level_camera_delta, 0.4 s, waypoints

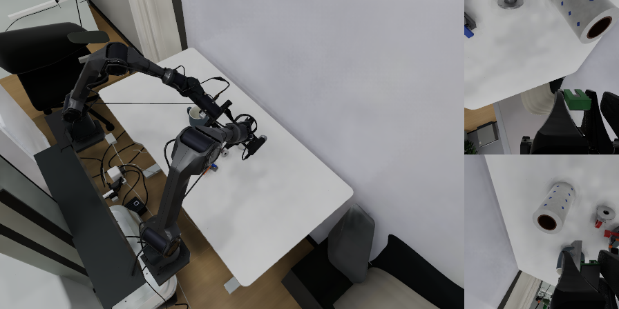R 26 916 694, -5 81 59, -68 41 -62, 32. L -7 904 718, 67 67 -31, 68 -39 62, 43. Camera 1095, 0 84 55, 100 0 0

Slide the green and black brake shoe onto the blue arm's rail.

R501499500500500501468 L503503496499501500501
